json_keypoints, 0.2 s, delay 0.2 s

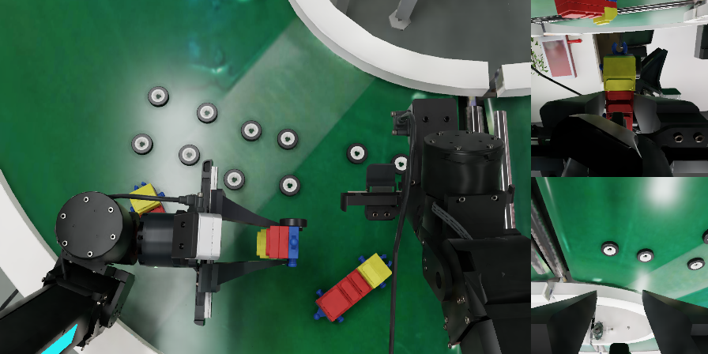R 528 -98 107, 53 13 -84, -25 97 -1, 44. L 412 28 135, 21 -98 -1, 97 20 10, 31. Camera 328 19 750, 24 6 -97, 24 -97 0
{"right": {"points": [464.0, -113.8, 207.6, 536.0, -129.2, 107.5, 519.9, -67.0, 107.0]}, "left": {"points": [386.8, 145.1, 135.4, 436.5, 32.9, 137.2, 386.7, 22.5, 132.1]}}

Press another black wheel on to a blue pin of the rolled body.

{"right": {"points": [490.0, -121.1, 175.4, 563.9, -135.5, 76.4, 547.0, -72.6, 76.1]}, "left": {"points": [388.6, 146.1, 133.3, 430.8, 32.5, 126.1, 397.7, 25.2, 139.2]}}
